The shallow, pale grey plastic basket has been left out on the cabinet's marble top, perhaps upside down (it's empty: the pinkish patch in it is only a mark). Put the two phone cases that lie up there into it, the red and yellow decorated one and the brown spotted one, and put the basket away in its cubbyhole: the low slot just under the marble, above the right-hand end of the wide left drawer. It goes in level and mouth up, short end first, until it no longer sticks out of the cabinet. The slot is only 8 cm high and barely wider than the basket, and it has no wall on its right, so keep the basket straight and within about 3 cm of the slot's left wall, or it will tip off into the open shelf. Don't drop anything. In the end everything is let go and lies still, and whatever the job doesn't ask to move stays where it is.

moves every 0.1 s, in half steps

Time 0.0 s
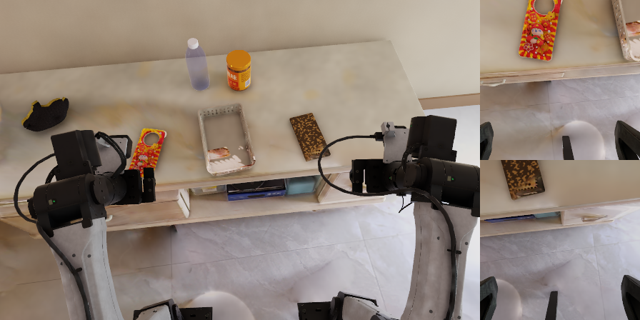C563 R570660323498589545600501502099 L436658317498588548600499506098

R494508513502498500500 L496512514502502500500
R488516527504496501500 L490524529
R475538561508492501500 L481554562504510501500
R461556589512486502500 L473580589506516501500
R450574606512484504500 L467604604504520499500
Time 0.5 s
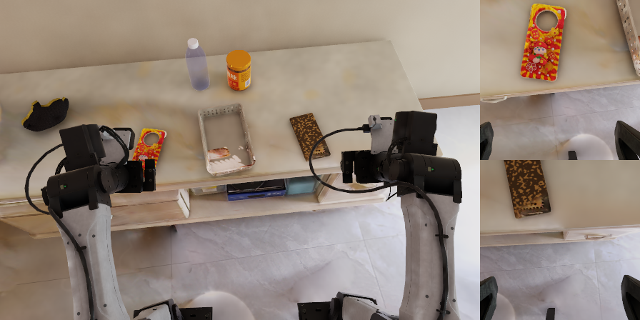C563 R566666335496585552600500509099 L432667329498585553600501502098

R446582609512486504500 L466612608502520498500
R442582609511484506500 L468606607504522499500
R442582609511484506500 L471602603504522499500
R444578605509484505500 L479578576505518497500
R441576601509484505500 L486556555503516496500
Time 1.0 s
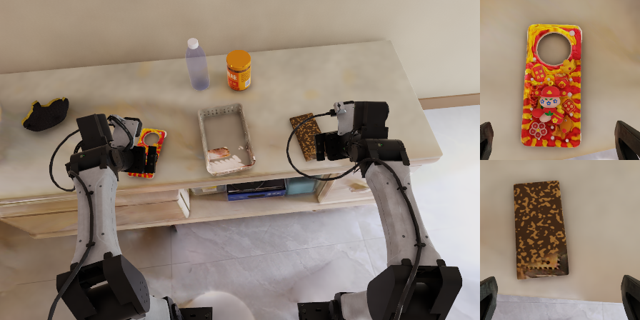C563 R557681359490579560598498519099 L426687350503584555600502492098

R451558576507486505500 L494524527503510496500
R460542551503488505500 L498506516504508499500
R474520525503492505500 L499494510506504499500
R482504514503494505500 L497492510506502499500
R485498506501494504500 L497494508
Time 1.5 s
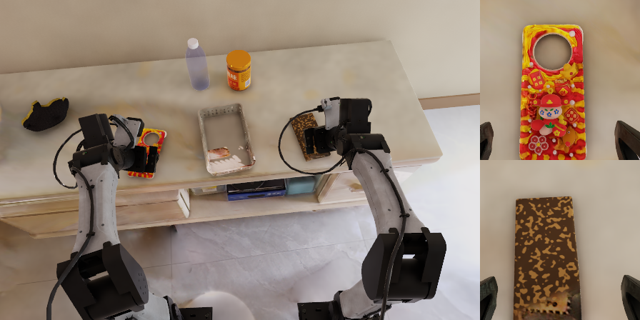C563 R553690369486577562597499523099 L425691352506584554599501488098

R485500504502494502500 L499494506
R487498504 L499494504
R487500504 L499496504
R487500504 L497496504
R492500503 L498498502
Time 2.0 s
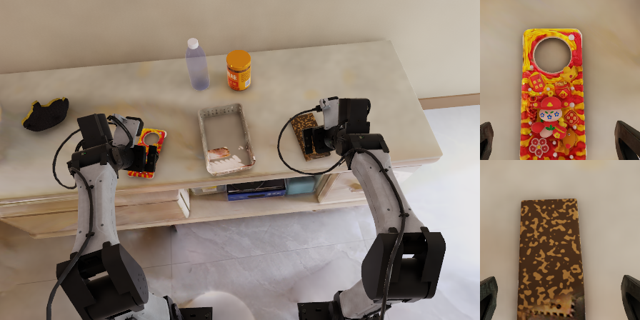C563 R551690369484577562597500525099 L425691353507583555599500487098

R496500501
hold
hold
hold
R497506504 L499506506
R497512508 L501512510
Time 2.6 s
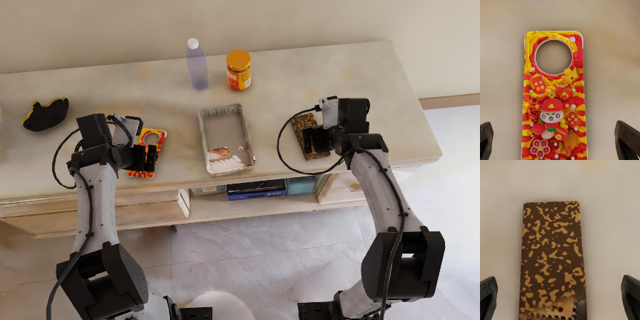C563 R551690370483576563597500526099 L425690354506582556599501487098

R494534515 L501532520
R491552521 L504552527
R489568521494498499500 L508566529
R489572519494498499500 L510576526492500497500
R494556513 L514564518492500497500
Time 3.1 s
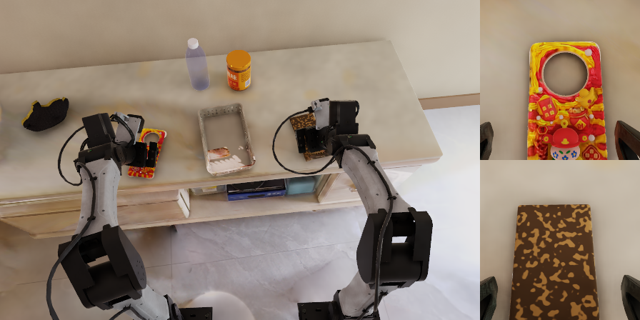C563 R548700376482576563596499528099 L422698361506581558599502487098

R495540507 L517550511492500497500
R500520502 L518532503492498497500
R500510498 L516522498494498497500
R503506496 L515518496494498497500
R503506496 L515518496494498499500
R503506496 L515518496494498499500
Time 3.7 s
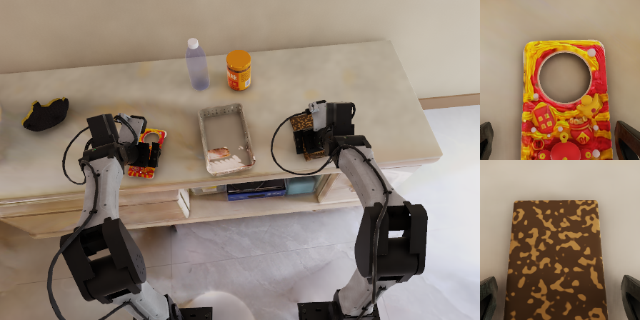C563 R547703377482576562596500528099 L423701362506581558599502487098

R503506496 L515518496494498499500
R503506496 L511514495
R502504498 L505510497
L500506498
hold
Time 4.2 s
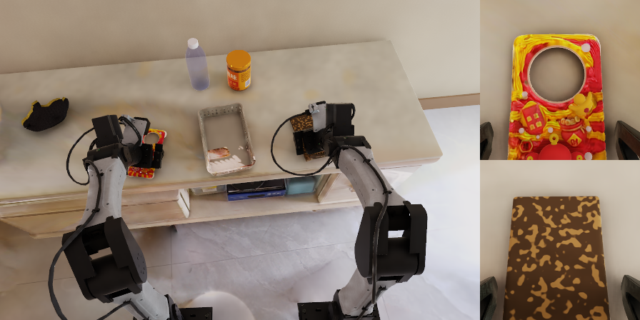C563 R547703376482577562596500528099 L425703361506583556599501488098

hold
hold
hold
hold
R502502500500500500465 L500502500500500500465
R502504500500500500465 L500504500500500500465
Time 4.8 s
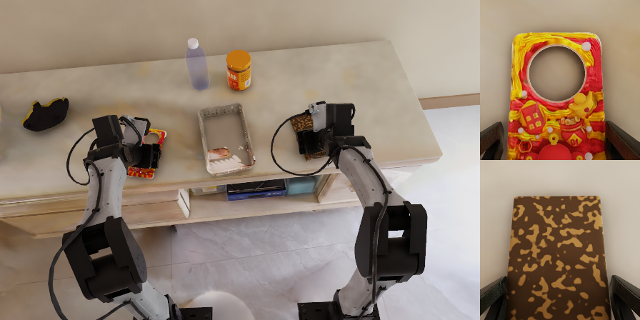C563 R548703376482577562596500528078 L425703361506583556599501488077

R502504500500500500483 L500502500500500500483
R500504500500500500489 L500502500500500500491
R500504500500500500489 L500502500500500500491
R502504498498500500489 L500502500500500500491
R502494498 L500488500
R500482498 L500476500
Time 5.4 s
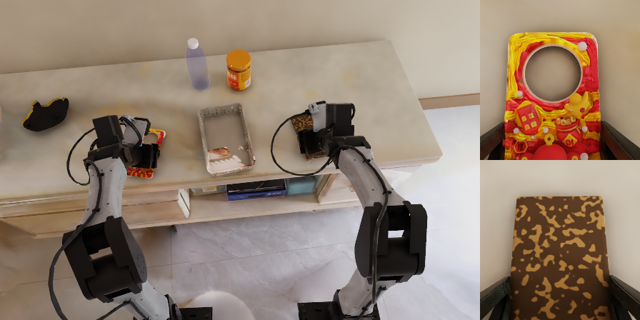C563 R548703376482576562596500528075 L425703361506583556599501488073

R500438498 L500440500
R500394498 L500402502
R483362504506502501490 L500374512508498501490
R465340515518502503490 L501358520514496504490
R420364511520504503490 L514382518516482504490
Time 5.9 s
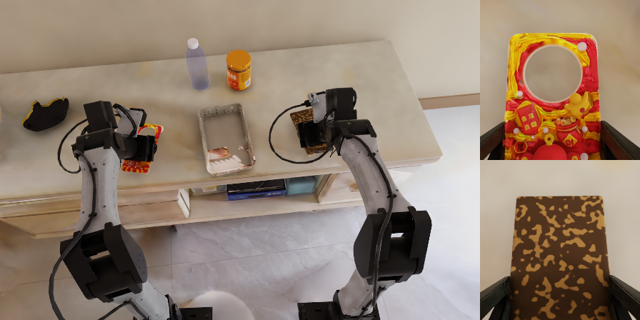C563 R546693374483581556596501529075 L426692359507586551599498489073

R387396502518508505490 L526412514514470504490
R362424492514512504490 L538440503510460501490
R360436490511516506490 L538440500512452502490
R363448494509520505490 L523440493514454502490
R365464497507522505490 L509446491514460502490
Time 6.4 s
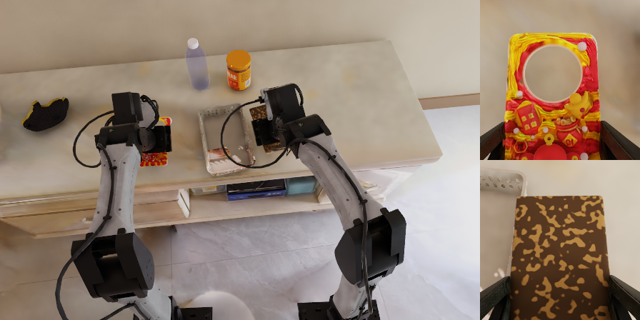C563 R512684371482579559595499530075 L436687362496586551600499508073

R365474499507524505490 L495454491512472502490
R365474499509524507490 L489456494512482504490
R389488502509524507490 L491456495512490504490
R412502505509522507490 L493456495512494504490
R456504510509520507490 L497456495512496502490
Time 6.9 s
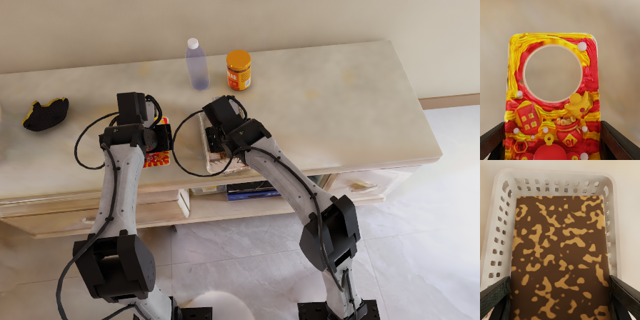C563 R486690368486580559597499525075 L435687361491586551598500517073

R482496512509516505490 L497456495512496502490
R498478514509512507490 L497460495510498501490
R503478508507508505490 L498472498508498503490
R501480506506506503490 L498488502
R503482507506506503490 L500496502
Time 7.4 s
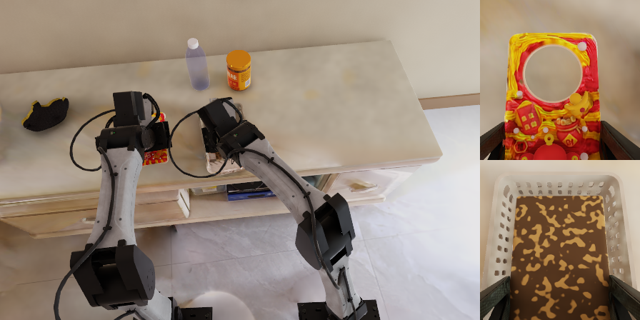C563 R484690369487578561598500521075 L435681361489583555598500519073

R503482505504506503490
R501482504504504503490
R501482504
R500482502
R500484502
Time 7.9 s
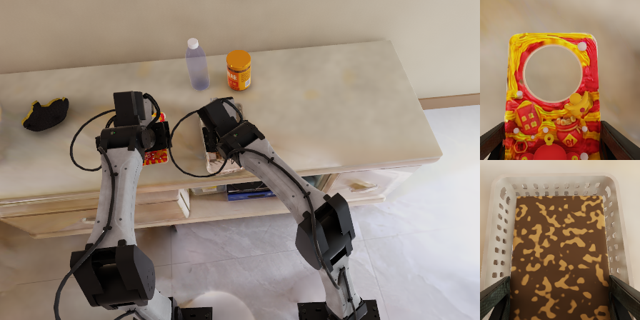C563 R485690369488578562598500519075 L435681361489583555598500519073

R498484502
R498484502
R498486502
R498490500
R500494500
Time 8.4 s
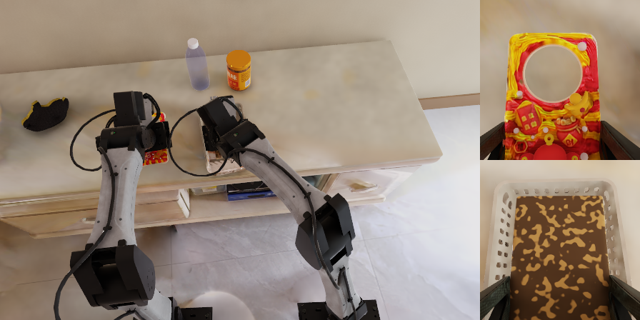C563 R484689370488577563598500519075 L435681361489583555598500519073

R500494500
R500494500
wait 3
R500506500
R500512502
R499534506
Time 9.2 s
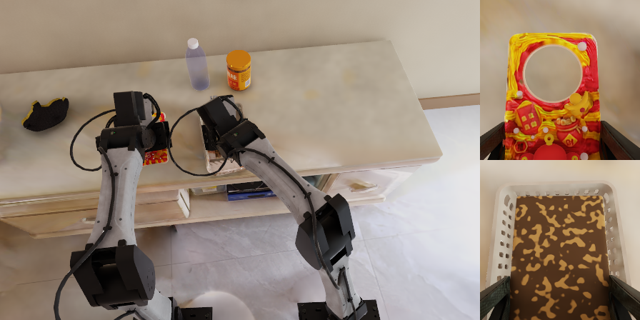C563 R484688370487576564598501519075 L435681361489583555598500519073

R501556510
R505582507495498495490
R509594505493498493490
R509588505493498493490
R512582502491496493490
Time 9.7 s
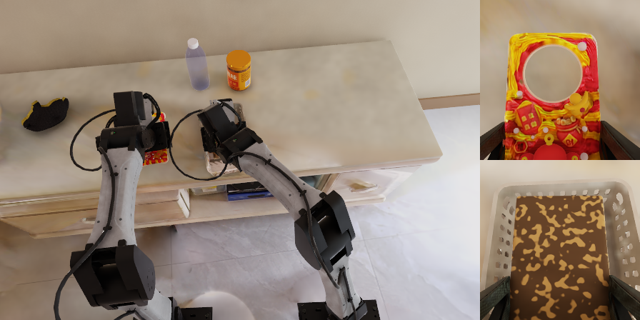C563 R482694372485573566598503519075 L435681361489583555598500519073

R510570499489496492490
R510564497489496490490
R510558497489496492490
R510558497489498492490
R510558497491498493490
R510556497491498493490
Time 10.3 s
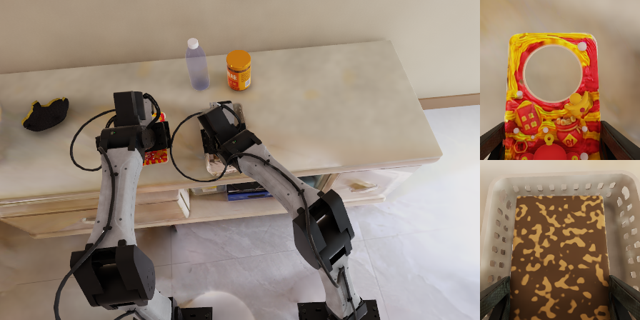C563 R482697372485574565598502520075 L435681361489583555598500519073

R510550497491498493490
R508530499495498495490
R504510501
hold
hold
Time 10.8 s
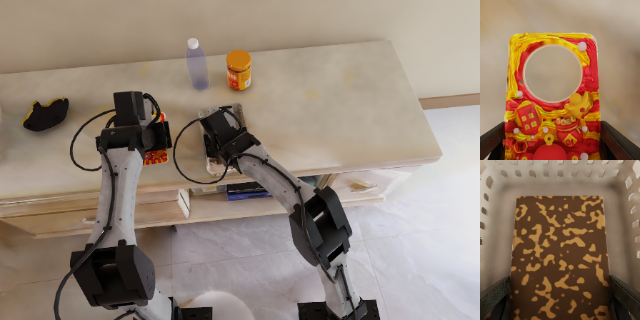C563 R483703372487577563598500521075 L435681361489583555598500519073

hold
R500498500500500500514
R500498498500500500512
R500498500500500500508
hold
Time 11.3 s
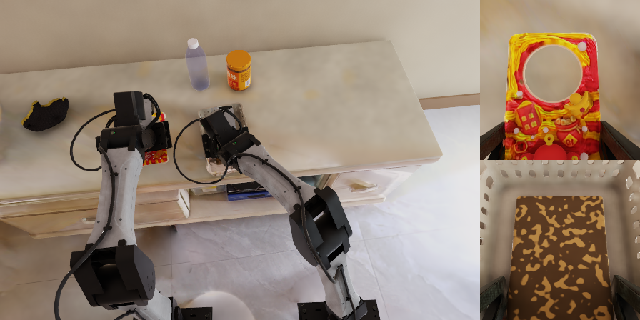C563 R483703372487577563598500521084 L435681361489583555598500519073

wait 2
R500496498
R500496498
R503472490
R505448482
R507400469
R505350462505500505500
R519328466513502510500
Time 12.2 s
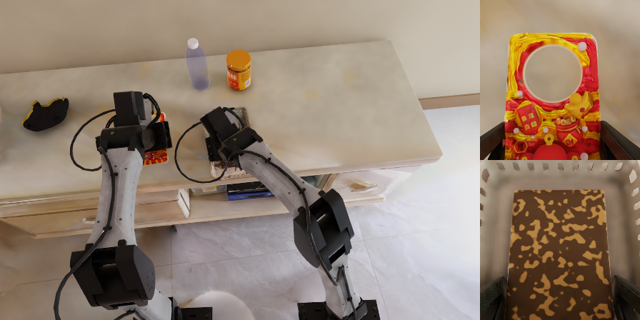C563 R488698366492583555598495521085 L435681361489583555598500519073

R531324468520504517500
R571366458516506514500 L521500505
R606416449507510509500 L543500508
R638460441499510504500 L583500516
R646476442496510501500 L606500521
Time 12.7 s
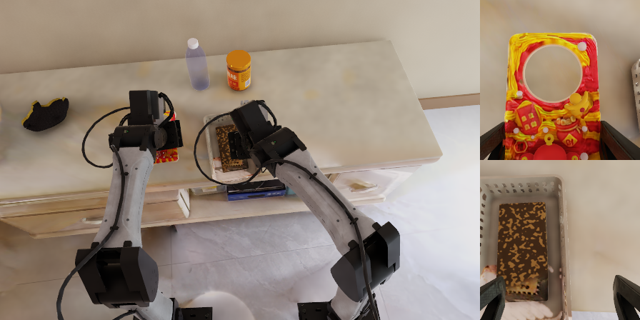C563 R507679357492580560599500515086 L445680362490582557599501516073

R642476438496506501500 L622502526498494498490
R638472437498504502500 L624516526494492497490
R639476433496502499500 L620530525492488499490
R635480433496502499500 L617534527492486499490
R629484434496500499500 L603546525494486501490
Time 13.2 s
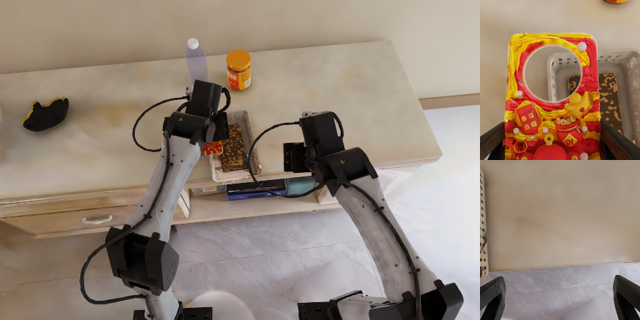C563 R540676344498582557600499504086 L475678367493581558599498514073

R622484437496498499500 L589560525496486501490
R588486450496494499500 L552566518493488503490
R556490464498492502500 L524562516493488503490
R519496481498488502500 L500542512495490503490
R502500486498490502500 L493532507495492503490
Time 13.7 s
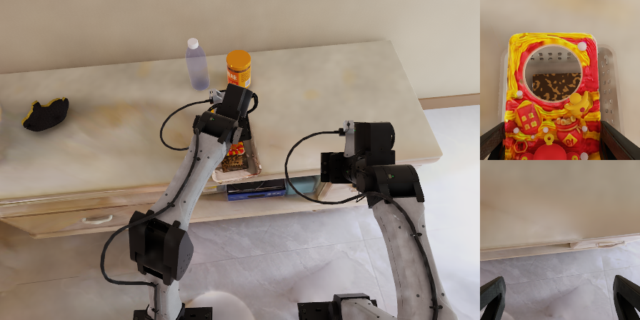C563 R557674337499583556600499503086 L485684369492582557598497518073

R491498491500492502500 L493530505495494505490
R493498491 L495532503493496505490
R495498491 L495532503493498505490
R495496491 L497532504493498505490
R497496493 L497528504493498505490
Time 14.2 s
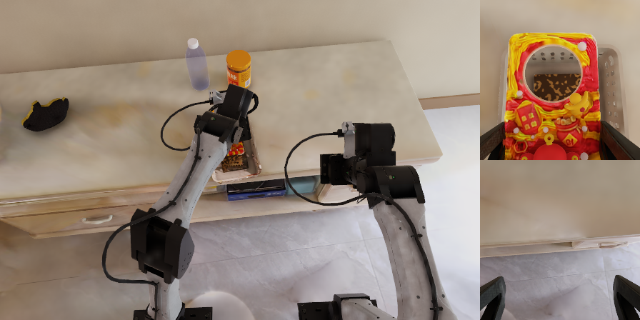C563 R557674337497583555600500505086 L485686369490582556598499519073

R499498496 L498520502
L498508500
hold
L500496498
L500496498
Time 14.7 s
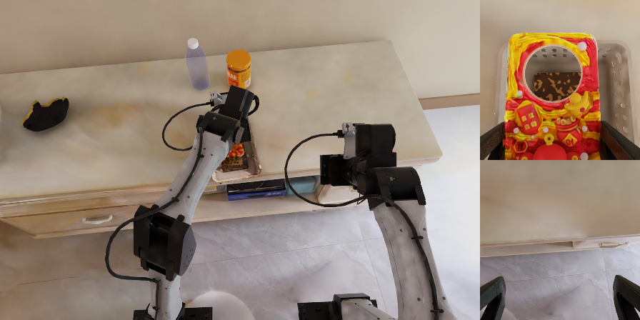C563 R556673336497583556600500506086 L484689370488583554598501520073

L500496500
L500496500
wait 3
L508498487
L516498476
L521500467
L518502460
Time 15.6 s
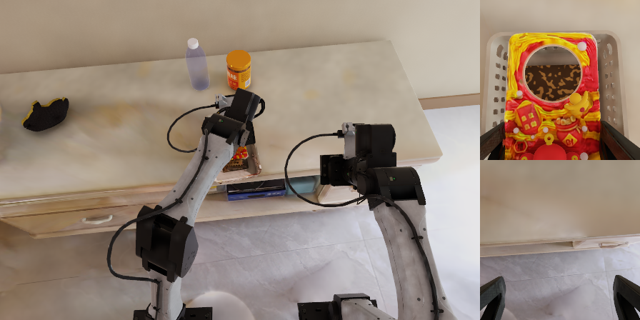C563 R556673336497583555600500506086 L488690367489584554598501519073

L505510468
L497514481
L492530489
L490546488
L490540484
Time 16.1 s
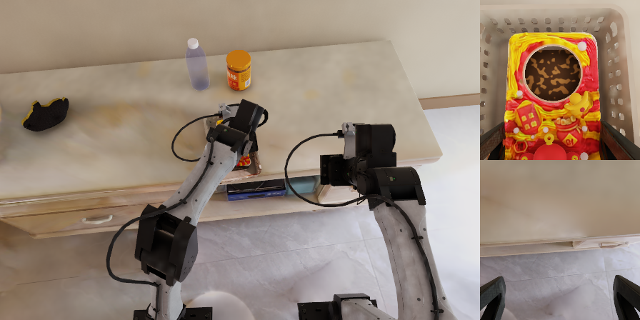C563 R556673336497583555600500506086 L489697366489583554598501519073

L490526484
L492506489
L492498489
L492498487
L492498487
L492498487
